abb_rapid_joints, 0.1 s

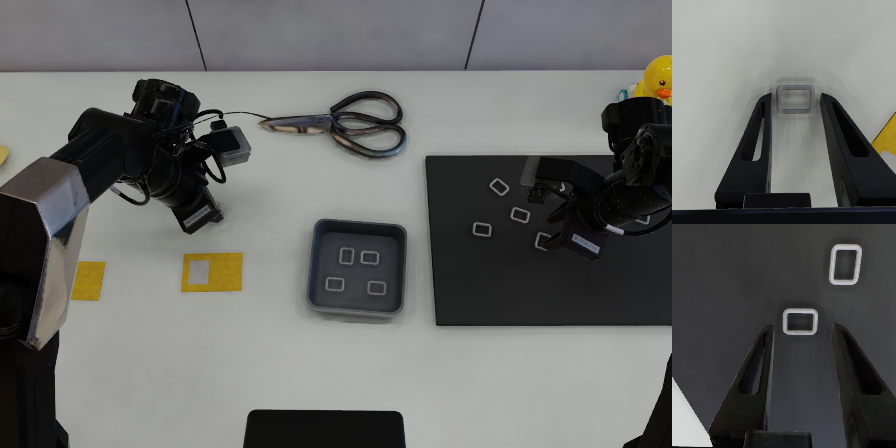R joints -1 120 -89 54 20 -71, 361 -282 47, 10 33 -94, 94 -34 -1, 36. L joints -16 127 -95 44 -15 41, 402 173 18, 16 -29 -94, -86 -51 1, 32. Camera -14 -11 855, 42 1 -91, 2 -100 0
T_ROB_R: MoveAbsJ [-1.1,119.9,-88.9,53.8,20.1,-71.2], vmax, fine, tool0;
T_ROB_R: g_MoveTo 36.2;
T_ROB_L: MoveAbsJ [-16.2,127.0,-95.3,43.9,-14.8,41.0], vmax, fine, tool0;
T_ROB_L: g_MoveTo 31.8;

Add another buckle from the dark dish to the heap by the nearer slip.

T_ROB_R: g_MoveTo 36.8;
T_ROB_L: MoveAbsJ [-18.7,126.0,-100.3,50.0,-14.9,41.5], vmax, fine, tool0;
